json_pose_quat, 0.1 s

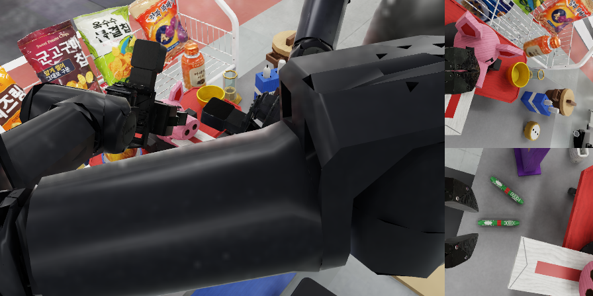R 279 2 62, 25 6 -97, 23 -97 0, 35. L 460 -25 169, 24 -74 -63, -95 -31 -1, 0. Camera -13 426 726, 44 -55 -71, -78 -62 0
{"right": {"position": [0.279, 0.002, 0.062], "rotation": [0.015, -0.985, -0.114, -0.130], "gripper": 0.035}, "left": {"position": [0.460, -0.025, 0.169], "rotation": [0.249, 0.729, -0.534, 0.349], "gripper": 0.000}}

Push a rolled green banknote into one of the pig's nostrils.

{"right": {"position": [0.280, 0.003, 0.062], "rotation": [0.015, -0.985, -0.112, -0.133], "gripper": 0.034}, "left": {"position": [0.456, -0.022, 0.162], "rotation": [0.248, 0.733, -0.535, 0.340]}}
